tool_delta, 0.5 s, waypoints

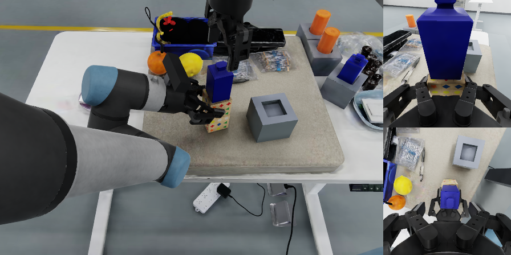R 68 385 465, -2 100 0, 36 1 -93, 85. L 61 531 456, 82 50 28, 33 0 -95, 56. Camera 665, 1 81 58, 100 -1 0

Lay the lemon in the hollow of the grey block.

R540398520517482459499 L487506457500500500522
